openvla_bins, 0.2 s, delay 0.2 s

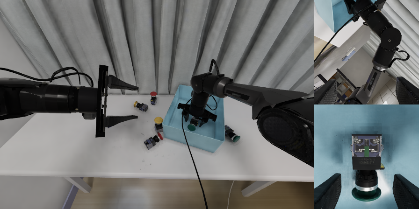R 170 78 575, 6 69 72, 87 32 -38, 57. L -61 -5 313, 92 4 38, 2 -100 8, 65. Camera 486, 0 -75 -66

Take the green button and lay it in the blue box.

129 111 107 140 125 131 148 128 128 128 128 128 128 166
